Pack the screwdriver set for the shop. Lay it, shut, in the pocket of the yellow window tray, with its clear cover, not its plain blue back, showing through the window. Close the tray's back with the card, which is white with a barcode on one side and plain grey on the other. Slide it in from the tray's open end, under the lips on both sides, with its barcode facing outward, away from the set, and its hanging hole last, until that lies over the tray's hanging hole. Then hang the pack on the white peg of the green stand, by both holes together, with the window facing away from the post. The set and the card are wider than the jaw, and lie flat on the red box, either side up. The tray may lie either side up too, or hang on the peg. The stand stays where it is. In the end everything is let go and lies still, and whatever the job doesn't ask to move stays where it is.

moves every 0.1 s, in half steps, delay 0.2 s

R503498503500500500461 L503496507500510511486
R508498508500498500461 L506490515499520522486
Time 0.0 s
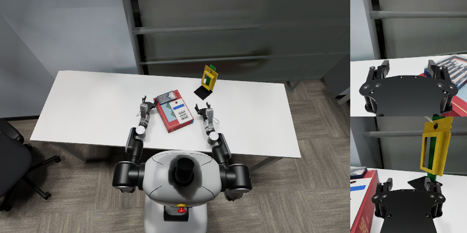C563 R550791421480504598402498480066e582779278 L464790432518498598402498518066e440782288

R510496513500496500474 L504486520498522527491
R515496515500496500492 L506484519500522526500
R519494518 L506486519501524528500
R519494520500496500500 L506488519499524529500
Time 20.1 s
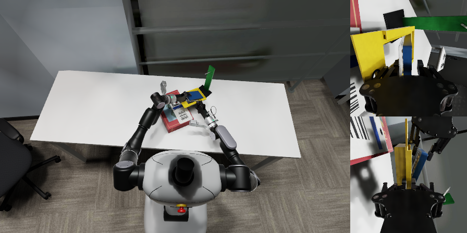C563 R541787422454501589483598490010e603771290 L529778426574550545457586474029e444768329

L480486489
L478482490
L473472488
L470466485
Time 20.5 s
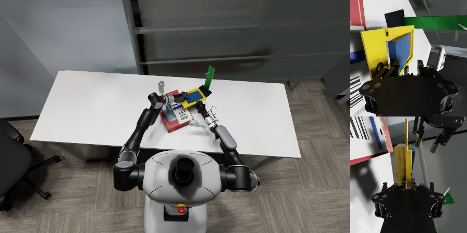C563 R541787422454501589483598490010e603771290 L526775424574550545457586474029e441768327

R504498500501500497491 L482488499508498514471
R511496500 L497516512516498528471
R515496500501502497491 L508526514517500534483
R518496501 L511522515519500533500
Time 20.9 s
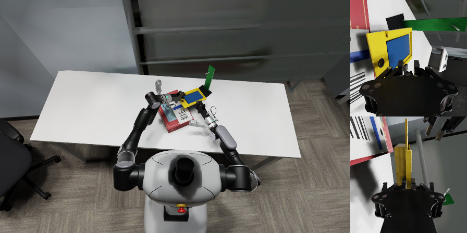C563 R541786422454501589484598490010e603771290 L521772423570554547451584477009e439768327

R522496501503502497491 L508512508540526544500
R525494502 L504504500558556554500
R527494502502502495491 L494502502563564560500
R531492502502504495491 L489502505564562560500
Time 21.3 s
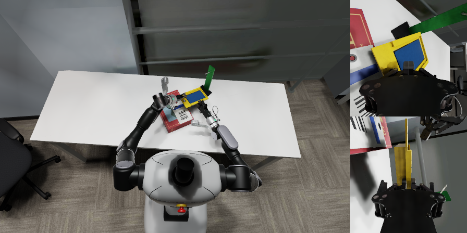C563 R545785422455501589486599492010e605770289 L524775424560560553428569504000e437764331

R534490503502504495491 L490502502564562558500
R536492502504504494491 L490504502564562560500
R536492502503504492491 L493502503565564561500
R536492502501502493491 L492502501565564561500
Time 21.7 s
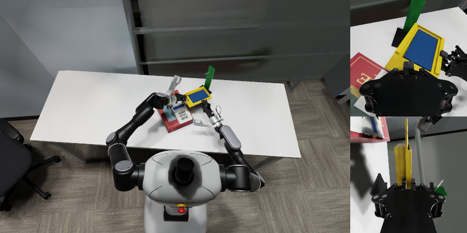C563 R550784422457501590489599494010e608768288 L523775425560559553425519563000e425752338

R534490503502502495491 L491514508540536544500
R534492503502504495491 L490530517515508526500
R529492501503502497491 L496548526512498523500
R527492502503502497491 L497556529514498527500
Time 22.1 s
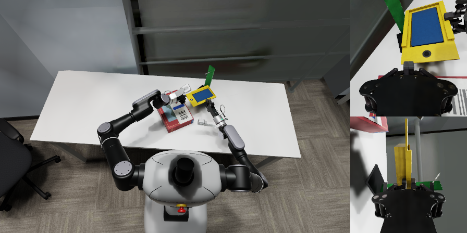C563 R557782423459501591494600496010e611766287 L523777426558561554453470583000e419737344

R518496501 L500540515508500518500
R513498501501502497491 L500532515508500514500
R512498502 L496534521509498516500
R512496502 L498538516507498517500
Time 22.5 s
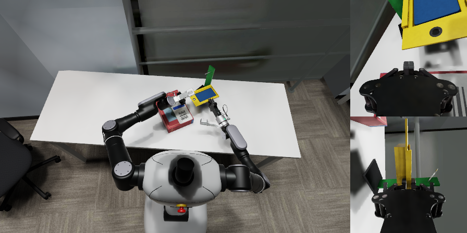C563 R561781423459500591496600498010e612765287 L522786430548565559458458580000e425737347

R512498502 L499528513507498512500
R509498501 L499516509505500507500e513510499
R507500501501502497491 L498516505502500506500
R507500501 L499518503
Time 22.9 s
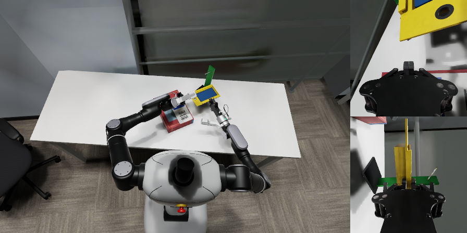C563 R562780423460500592496600498010e613765287 L522791433541565563461450577000e429738348

R506498499 L499518503
R506498499 L497518503502500504500
R507498501 L497518503
R507498501 L499518503
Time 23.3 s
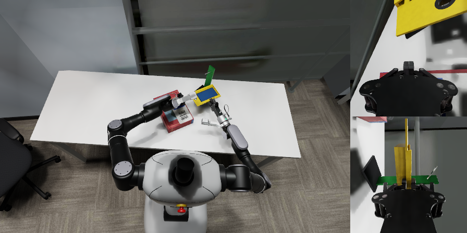C563 R563780423460500592497600499010e613764287 L522794434540566564462448577000e430739348

R504500500 L498512501501498502500
R504500500 L498506501
R504500500
hold
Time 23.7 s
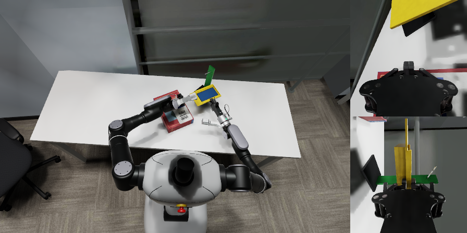C563 R564780423460500592498600499010e614764286 L522797434539566564463448576000e431740348

hold
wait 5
L499506498
L499512498
L500514500
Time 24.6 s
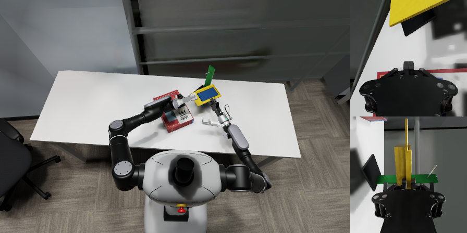C563 R564780423461500592497600499010e614764286 L522797434539566564463447576000e431740348

L500514500
L495508498
L488504497
L485504495
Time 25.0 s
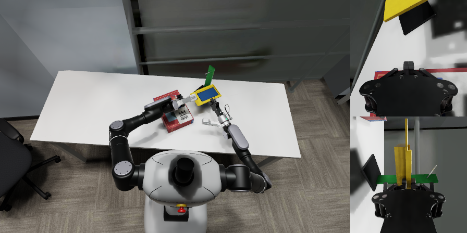C563 R564780423461500592497600499010e614764286 L522799435539566565462447576000e431741348

L485504495
L484504494
L484506494
L491506495
